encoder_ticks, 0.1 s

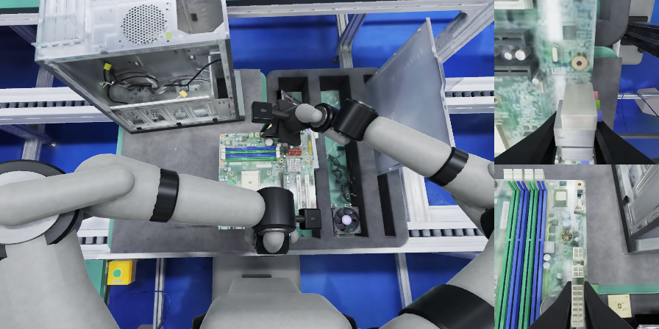R joints -60 53 -64 -117 34 32 -44, 445 -10 146, 0 61 -79, 100 0 0, 10. L joints -100 27 -96 -133 94 61 12, 224 -4 150, -1 0 -100, -100 0 1, 27. Torso joints 671. Base. Camera 214 32 770, 23 1 -97, -1 -100 -1
1371,2648,1318,716,2439,2415,1552,10,910,2360,952,539,3119,2737,2186,27,671,0,0,2048

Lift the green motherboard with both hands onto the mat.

1371,2648,1318,716,2439,2415,1552,0,910,2360,952,539,3119,2737,2186,0,671,-6,9,2048
